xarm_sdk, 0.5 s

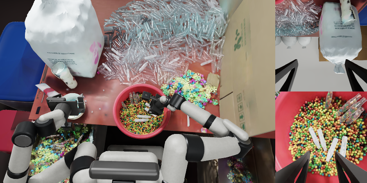R 328 -87 152, -4 50 -87, 95 -25 -18, 49. L 279 257 447, 80 4 -60, -4 100 2, 89. Camera 5 -41 1182, 38 3 -92, 4 -100 -1
right.set_servo_cartesian([327.7, -87.1, 152.4, -168.1, -27.7, 69.9])
right.set_gripper_position(460)
left.set_servo_cartesian([278.5, 257.1, 447.2, 178.1, 53.2, -179.4])
left.set_gripper_position(844)

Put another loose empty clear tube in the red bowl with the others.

right.set_servo_cartesian([366.9, -125.0, 199.1, -168.6, -27.7, 70.0])
right.set_gripper_position(475)
left.set_servo_cartesian([278.4, 257.0, 447.4, 178.1, 53.3, -179.4])
